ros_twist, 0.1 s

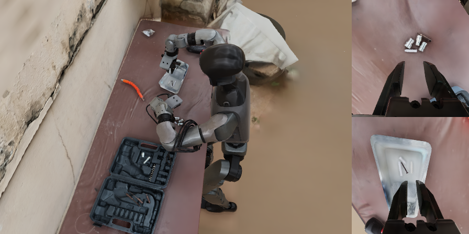R 281 -296 74, 2 17 -99, 98 -22 -1, 14. L 221 -22 60, -27 -29 -92, -76 65 2, 33. Camera 73 674 1119, 10 -55 -83, -98 -19 1

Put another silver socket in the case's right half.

right_twist: {linear: {x: 0.000, y: 0.000, z: 0.000}, angular: {x: 0.00, y: 0.00, z: 0.00}}
right_gripper: {position: 0.013}
left_twist: {linear: {x: -0.003, y: -0.022, z: -0.002}, angular: {x: 0.03, y: -0.01, z: -0.28}}
left_gripper: {position: 0.034}
